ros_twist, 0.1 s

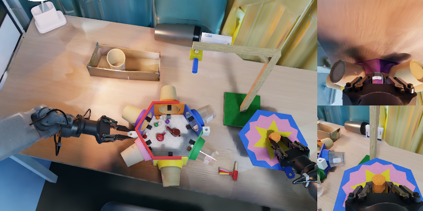R 502 -318 122, 71 38 -60, 50 -87 4, 30. L 455 147 51, 16 -85 -50, 98 18 0, 22. Camera 120 -13 1089, 40 7 -91, 18 -98 0

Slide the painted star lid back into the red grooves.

right_twist: {linear: {x: -0.005, y: 0.045, z: 0.019}, angular: {x: -0.03, y: 0.00, z: 0.20}}
right_gripper: {position: 0.000}
left_twist: {linear: {x: 0.000, y: 0.000, z: 0.000}, angular: {x: 0.00, y: 0.00, z: 0.00}}
left_gripper: {position: 0.000}
